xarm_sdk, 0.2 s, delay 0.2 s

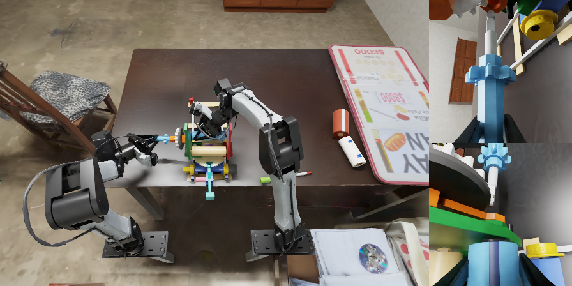R 358 43 138, -25 74 -62, 93 1 -36, 36. L 352 203 117, 63 -73 -25, -38 -1 -93, 17. Camera -98 -2 843, 51 -2 -86, -2 -100 2
right.set_servo_cartesian([357.7, 43.2, 137.6, -150.0, -44.0, 68.6])
right.set_gripper_position(309)
left.set_servo_cartesian([352.3, 203.4, 117.0, -105.0, -16.6, -134.7])
left.set_gripper_position(150)

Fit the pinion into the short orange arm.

right.set_servo_cartesian([358.1, 40.5, 133.5, -150.2, -43.5, 68.2])
right.set_gripper_position(0)
left.set_servo_cartesian([352.3, 203.4, 117.1, -105.0, -16.7, -134.7])
left.set_gripper_position(0)
